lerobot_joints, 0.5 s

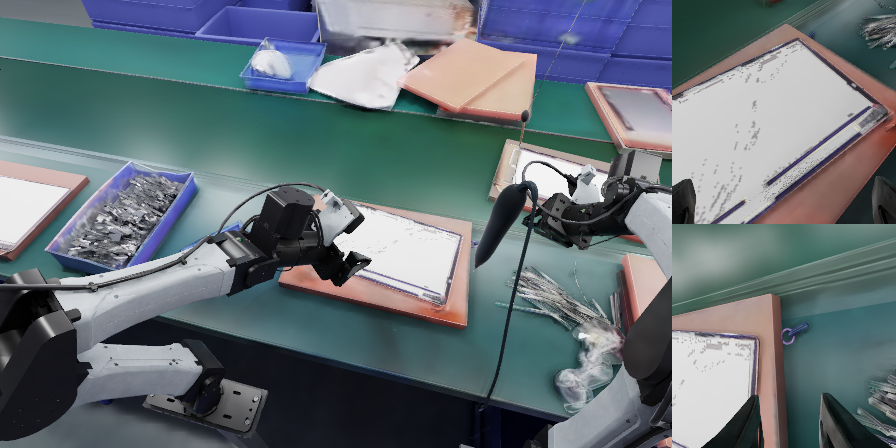R joints -10 102 82 -42 -29 8, 436 -270 155, 48 41 -78, -5 -87 -49, 30. L joints -29 64 36 -5 13 7, 286 76 168, 61 -60 -52, -70 -72 1, 86. Camera -121 3 719, 63 16 -76, 24 -97 0
{"right_j1.pos": -9.6, "right_j2.pos": 101.8, "right_j3.pos": 82.0, "right_j4.pos": -42.4, "right_j5.pos": -28.6, "right_j6.pos": 8.0, "right_grip.pos": 31, "left_j1.pos": -29.2, "left_j2.pos": 63.7, "left_j3.pos": 36.1, "left_j4.pos": -4.8, "left_j5.pos": 12.8, "left_j6.pos": 7.3, "left_grip.pos": 87}

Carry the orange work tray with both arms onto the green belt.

{"right_j1.pos": -8.3, "right_j2.pos": 114.5, "right_j3.pos": 83.7, "right_j4.pos": -26.2, "right_j5.pos": -37.9, "right_j6.pos": 16.6, "right_grip.pos": 31, "left_j1.pos": -15.8, "left_j2.pos": 62.3, "left_j3.pos": 30.9, "left_j4.pos": -12.2, "left_j5.pos": 20.4, "left_j6.pos": 17.6, "left_grip.pos": 88}
